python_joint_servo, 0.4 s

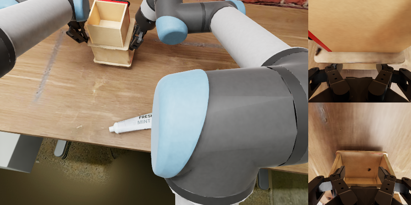R joints -167 -49 77 -125 -64 105, 673 159 101, -1 46 -89, -100 0 0, 68. L joints -175 -54 86 -119 -123 95, 672 303 104, 0 -54 -84, -100 -1 0, 68. Camera 143 -2 745, 41 7 -91, 15 -99 -1
right.servo_j([-2.910, -0.853, 1.352, -2.182, -1.113, 1.826])
right.gripper.move(0.068)
left.servo_j([-3.056, -0.941, 1.494, -2.076, -2.143, 1.658])
left.gripper.move(0.068)

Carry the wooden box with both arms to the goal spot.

right.servo_j([-2.931, -0.920, 1.478, -2.284, -1.126, 1.921])
left.servo_j([-3.098, -0.930, 1.469, -2.022, -2.145, 1.736])
